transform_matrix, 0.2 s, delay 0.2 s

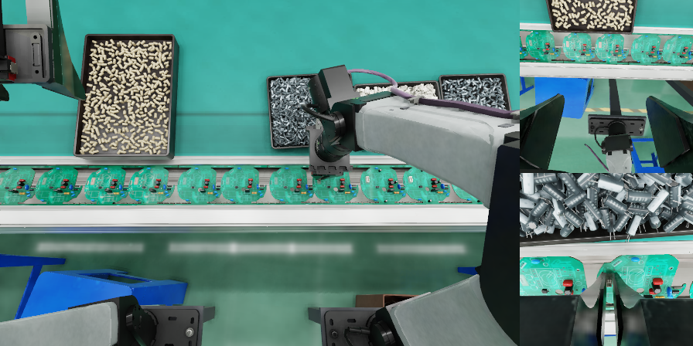R 302 -124 12, 28 1 -96, -1 -100 -1, 7. L 273 260 312, 46 2 -89, 2 -100 -1, 87. Camera 54 0 555, 41 1 -91, 1 -100 -1
right matrix: 0.961 -0.007 0.276 0.302 -0.010 -1.000 0.010 -0.124 0.276 -0.013 -0.961 0.012; gripper: 0.007
left matrix: 0.887 0.018 0.461 0.273 0.012 -1.000 0.017 0.260 0.461 -0.010 -0.887 0.312; gripper: 0.087

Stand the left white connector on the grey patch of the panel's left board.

right matrix: 0.946 0.033 0.323 0.306 0.023 -0.999 0.033 -0.123 0.324 -0.024 -0.946 0.039; gripper: 0.019
left matrix: 0.887 0.018 0.461 0.273 0.012 -1.000 0.017 0.260 0.461 -0.009 -0.887 0.312
